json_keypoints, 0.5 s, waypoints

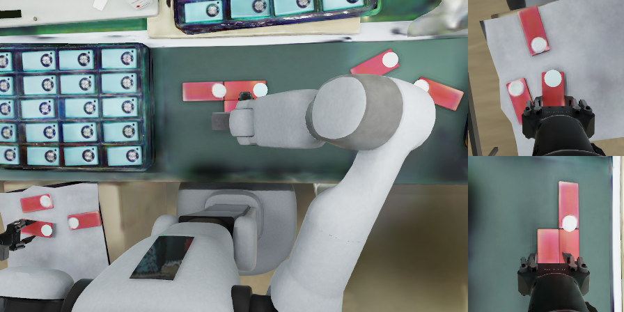R 366 -95 160, 17 14 -98, 98 0 17, 62. L -58 699 34, 0 -6 -100, -99 11 0, 55. Camera 310 -189 1215, -8 12 -99, -1 -99 -12
{"right": {"points": [345.9, -110.8, 277.0, 326.0, -94.7, 152.8, 406.8, -94.4, 167.0]}, "left": {"points": [-57.7, 707.0, 154.0, -95.5, 703.5, 34.1, -20.7, 695.1, 34.4]}}

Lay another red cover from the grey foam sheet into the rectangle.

{"right": {"points": [345.4, -112.0, 282.7, 326.1, -95.1, 158.8, 405.5, -95.4, 172.6]}, "left": {"points": [-51.7, 691.6, 214.0, -69.6, 685.5, 94.3, -35.7, 681.6, 94.3]}}
